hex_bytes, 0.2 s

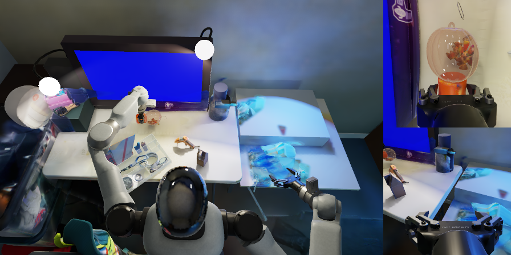R 436 1075 482, -31 56 77, 93 1 36, 102. L -320 1194 906, -13 96 24, 4 24 -97, 65. Camera 1277, 0 82 57, 100 0 0

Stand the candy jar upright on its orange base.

80080080080080080000077783F7ED854891788C34
